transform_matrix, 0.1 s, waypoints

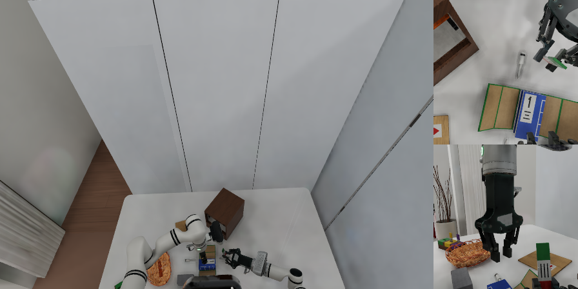R 305 -58 115, 41 89 -21, 91 -42 0, 15. L 295 49 126, -5 -3 -100, -97 -24 6, 21. Camera -48 -35 1271, 69 -1 -72, -4 -100 -3
right matrix: 0.086 0.906 0.414 0.305 0.191 -0.423 0.886 -0.058 0.978 0.003 -0.209 0.115; gripper: 0.015
left matrix: 0.241 -0.969 -0.054 0.295 -0.971 -0.239 -0.028 0.049 0.014 0.059 -0.998 0.126; gripper: 0.021

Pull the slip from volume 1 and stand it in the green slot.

right matrix: 0.088 0.900 0.427 0.306 0.189 -0.435 0.880 -0.020 0.978 0.004 -0.209 0.115; gripper: 0.000
left matrix: 0.428 -0.898 -0.101 0.301 -0.904 -0.426 -0.041 0.065 -0.006 0.109 -0.994 0.158; gripper: 0.020
